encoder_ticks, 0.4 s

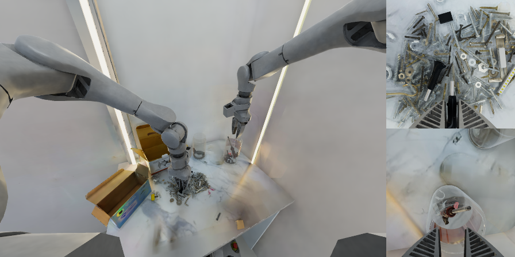R joints 62 -23 -151 -82 49 -11 58, 465 -229 222, 13 -6 -99, 95 28 11, 32. L joints -42 29 135 -114 -159 27 44, 253 79 38, 4 -2 -100, -38 -93 1, 15. Base. Camera -119 24 603, 86 0 -51, 0 -100 0
2748,1790,329,1118,2603,1921,2713,32,1573,2380,3585,756,245,2354,2548,15,0,0,2048

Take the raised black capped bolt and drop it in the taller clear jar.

2750,1789,329,1117,2616,1913,2713,33,1506,2451,3586,594,352,2261,2558,9,0,0,2048
